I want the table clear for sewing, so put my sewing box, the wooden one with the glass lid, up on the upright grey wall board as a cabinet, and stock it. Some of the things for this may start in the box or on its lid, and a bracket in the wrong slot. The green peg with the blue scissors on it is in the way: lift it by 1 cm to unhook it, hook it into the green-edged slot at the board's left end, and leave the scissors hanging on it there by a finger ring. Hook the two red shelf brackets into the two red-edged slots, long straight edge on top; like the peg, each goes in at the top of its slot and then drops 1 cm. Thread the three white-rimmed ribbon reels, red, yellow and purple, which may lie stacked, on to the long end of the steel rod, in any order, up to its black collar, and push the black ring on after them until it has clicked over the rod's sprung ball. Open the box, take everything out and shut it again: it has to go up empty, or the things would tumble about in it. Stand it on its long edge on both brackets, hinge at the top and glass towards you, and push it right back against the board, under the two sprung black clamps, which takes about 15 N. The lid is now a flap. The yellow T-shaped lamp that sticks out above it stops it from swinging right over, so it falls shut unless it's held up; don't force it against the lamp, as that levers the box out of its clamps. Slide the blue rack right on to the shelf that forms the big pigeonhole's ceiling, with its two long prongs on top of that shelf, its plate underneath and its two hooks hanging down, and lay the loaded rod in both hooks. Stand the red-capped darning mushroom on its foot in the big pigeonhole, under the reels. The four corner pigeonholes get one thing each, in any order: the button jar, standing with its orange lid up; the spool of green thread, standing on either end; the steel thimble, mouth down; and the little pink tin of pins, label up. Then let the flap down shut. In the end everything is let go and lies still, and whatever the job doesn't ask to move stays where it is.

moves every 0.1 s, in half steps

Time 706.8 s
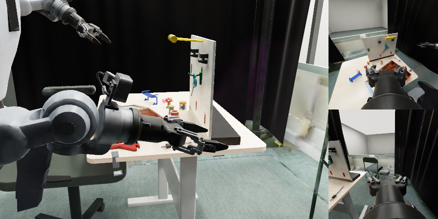C517 R528560389592526530530501405090e373557343 L443525537579557479474499403090e303495513

L504502500e502504501
L512506502499498497500e505512503
L528514504497494494500e510524503
L541522505493490492500e515536506
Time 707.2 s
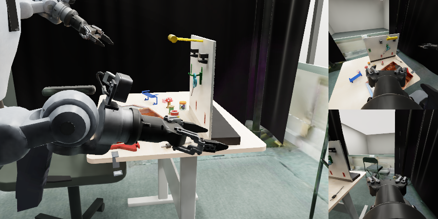C517 R528560389592526530530501405090e373557343 L446526538581555481478499403090e305498513

L553528500492490491500e523546508
L564532497493488489500e530556512
L576536493491488488500e539562513
L584538481491488488500e546566517
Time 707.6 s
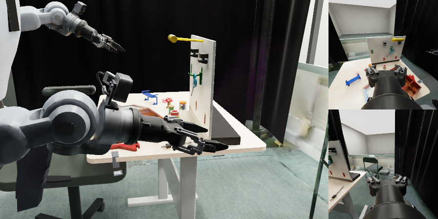C517 R528560389592526530530501405090e373557343 L460533539587547487487495401090e311509516

L592538476490488490500e554566519
L596536465490490490500e563566520
L600534458492490491500e569564521
L600530449495490493500e573560521
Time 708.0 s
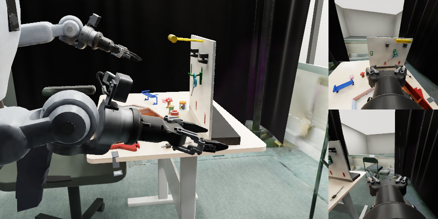C517 R528560389592526530530501405090e373557343 L479541533591541494497491400090e323522519

L600524442496492495500e579556522
L596518433498494496500e583548524
L590514432500496496500e583540524
L581510431502496497500e580534521
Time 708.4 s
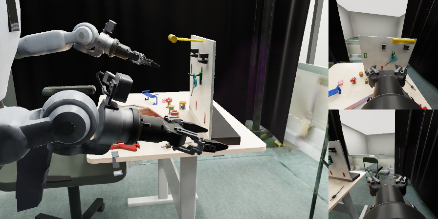C517 R528560389592526530530501405090e373557343 L497545522592539499503490401090e339531524

L572506435504496498500e580528521
L564500437505498499500e576520520
L552498445507498500500e571514520
L544496451509498501500e563508518
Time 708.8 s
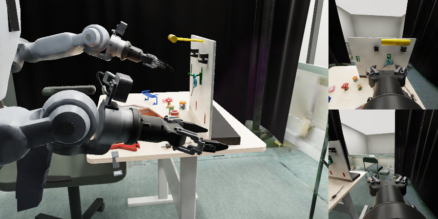C517 R528560389592526530530501405090e373557343 L509545512592538504507495400090e353535527

L535496458509498501500e554504515
L526494467507500500500e544502511
L518496476504500500500e530500508
L511498488e518500505
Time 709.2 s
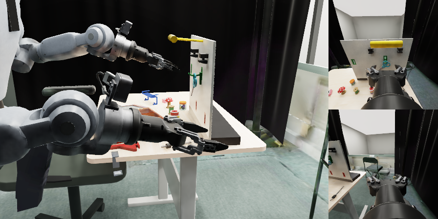C517 R528560389592526530530501405090e373557343 L514544506592538507508499400090e361535529

L505500496e508500502
hold
hold
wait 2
L515506502502500501460
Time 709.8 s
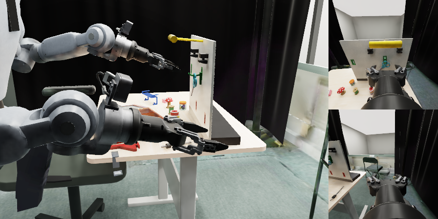C517 R528560389592526530530501405090e373557343 L514545506592538507508500400085e362535530

L532512504503500499460
L537514503501500498460e539482525
L532514500500500500460e536474530
L529512502502500501472
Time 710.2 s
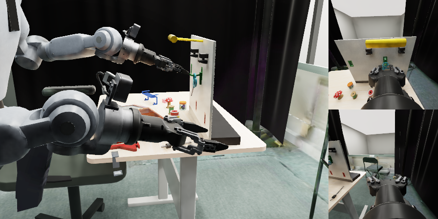C517 R528560389592526530530501405090e373557343 L521547507592538508508501400029e368533533

L530512501500500500485
L518508501500500500477e520490509
L507502500500500500479e511488513
L502498501500500500489
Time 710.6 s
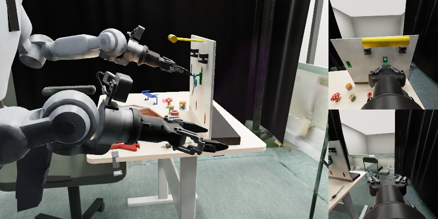C517 R528560389592526530530501405090e373557343 L524549507592538507508501400006e371532534

L503498499500500500495
L500498500500500500495
L500498500500500500495
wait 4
L500492500
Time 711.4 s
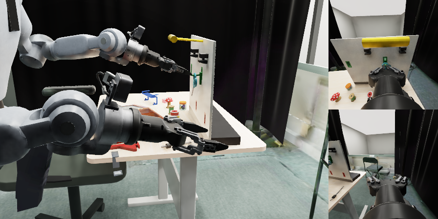C517 R528560389592526530530501405090e373557343 L524548507592538507508501400006e372532535

L500486500
L502482501
L501480498e508470526
L491488499e500460532
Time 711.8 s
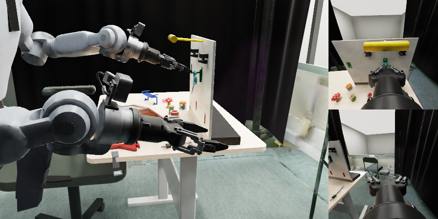C517 R528560389592526530530501405090e373557343 L524546507592538507508500400007e372529537

L482494499
L474500497
L472500496
L464500498e473464524
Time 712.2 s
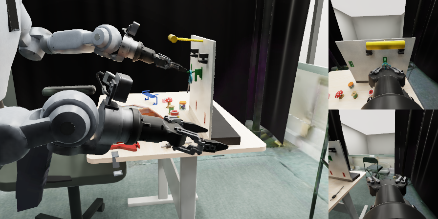C517 R528560389592526530530501405090e373557343 L519545507592538508508501400007e368524540

L458500501e468454528
L464504519
L473506535
L483506562
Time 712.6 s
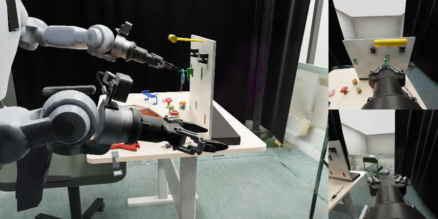C517 R528560389592526530530501405090e373557343 L512546511592538507507500400007e362514545

L489510576
L490510586
L490510586
L491510585
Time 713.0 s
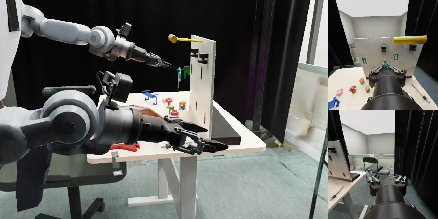C517 R528560389592526530530501405090e373557343 L511547527592538507507500400007e357502550

L491512585
L491512585
L490512586
L490510586
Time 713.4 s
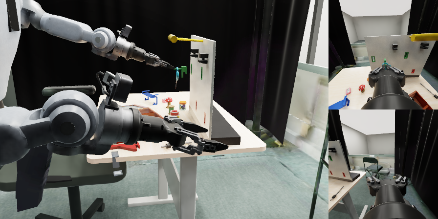C517 R528560389592526530530501405090e373557343 L509549543592538507507500400007e354494551

L490510586
L493508581
L496508576
L509506556
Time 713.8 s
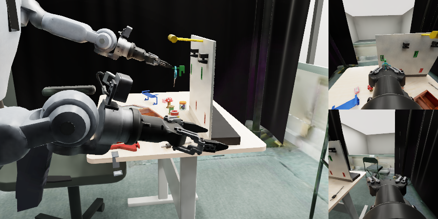C517 R528560389592526530530501405090e373557343 L508550557592538507507500400007e353493551

L519504539
L530500517
L534500508
L521500503
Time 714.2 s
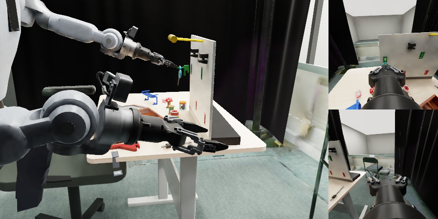C517 R528560389592526530530501405090e373557343 L514550561592538508508501400007e358494552

L508500502
L500504500
L499504497
L499504497
L498504499
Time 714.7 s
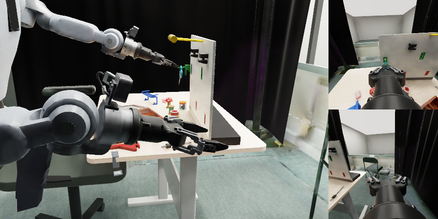C517 R528560389592526530530501405090e373557343 L514550561592538508508501400007e358494552

hold
hold
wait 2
L504500500
L509500501
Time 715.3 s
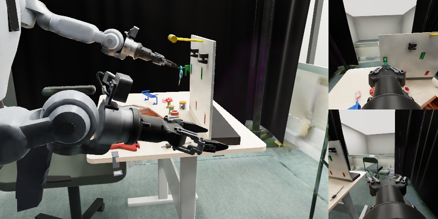C517 R528560389592526530530501405090e373557343 L515550561592538507508501400007e358495552

L507500500
hold
hold
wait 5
L502500501
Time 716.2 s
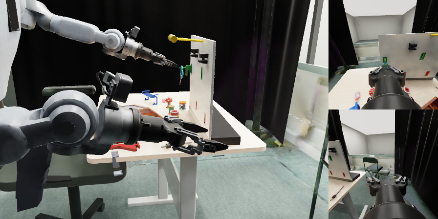C517 R528560389592526530530501405090e373557343 L515550561592538507508501400007e359496552

L504500500
L504500500
L504500500
L504502500
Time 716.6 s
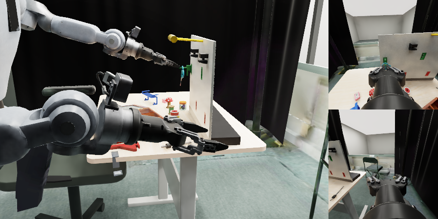C517 R528560389592526530530501405090e373557343 L516550561592538507508501400007e360497552

L504502500
L504500500
hold
hold
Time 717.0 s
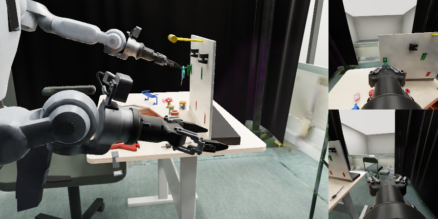C517 R528560389592526530530501405090e373557343 L517550561592538507508501400007e360498552

hold
hold
L504500500
L506500501
L506500501
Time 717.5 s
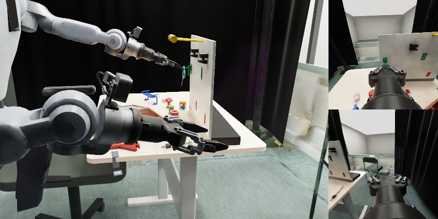C517 R528560389592526530530501405090e373557343 L517551561592538507508501400007e361499552

L506500501
L509498501
L506498501
L506498501
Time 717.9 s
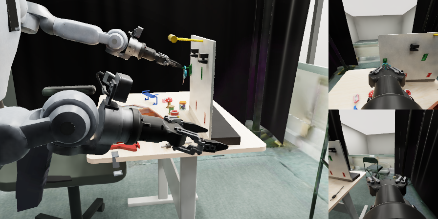C517 R528560389592526530530501405090e373557343 L519551561592538507508501400007e361500551

L509500501
L507498500
hold
L500500500
